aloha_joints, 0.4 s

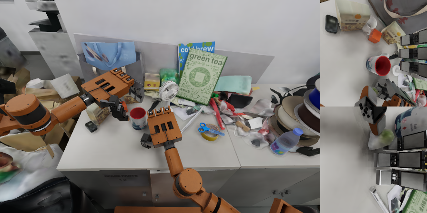R joints 116 -99 -143 -77 -73 39 74, 505 27 19, 2 4 -100, -81 59 0, 10, tips -134 -61 123, -124 -83 113, -85 -97 112, -66 -124 101. L joints -156 -47 -9 114 19 -29 96, 533 146 171, -11 3 -99, 99 11 -10, 92, tips -133 47 138, -184 152 124, -159 181 123, -132 205 111. Torso joints 615. Base. Head 0 46. Camera 85 1 664, 69 0 -72, 1 -100 1
[-2.720, -0.812, -0.155, 1.988, 0.332, -0.509, 1.668, 0.76, -0.133, 0.047, 0.138, -0.184, 0.152, 0.124, -0.159, 0.181, 0.123, -0.132, 0.205, 0.111, 2.027, -1.721, -2.494, -1.347, -1.270, 0.682, 1.295, 0.09, -0.134, -0.061, 0.123, -0.124, -0.083, 0.113, -0.085, -0.097, 0.112, -0.066, -0.124, 0.101, 0.615, 0.000, 0.000, 0.000, 0.000, 0.803]

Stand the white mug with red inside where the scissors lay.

[-2.720, -0.812, -0.155, 1.988, 0.332, -0.509, 1.668, 0.76, -0.133, 0.047, 0.138, -0.185, 0.152, 0.124, -0.160, 0.181, 0.123, -0.132, 0.206, 0.111, 2.037, -1.710, -2.495, -1.384, -1.209, 0.692, 1.235, 0.09, -0.134, -0.061, 0.123, -0.119, -0.080, 0.114, -0.087, -0.099, 0.113, -0.068, -0.126, 0.102, 0.615, 0.000, 0.000, 0.000, 0.000, 0.802]
